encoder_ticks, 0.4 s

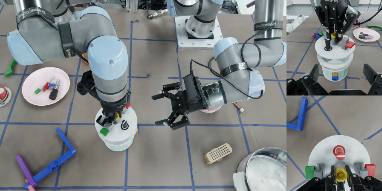R joints 108 -62 78 -106 -91 -218, 603 -39 185, -1 0 -100, -83 56 0, 24. L joints -81 -111 -111 -55 26 98, 580 85 192, 9 -89 -44, -99 -10 1, 88. Camera 876 14 801, -50 5 -86, 1 100 5
3280,1345,2930,841,1013,-434,24,1121,781,790,1418,2347,3160,88

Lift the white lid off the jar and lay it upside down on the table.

3281,1338,2919,854,1013,-433,0,1121,781,790,1418,2347,3160,88
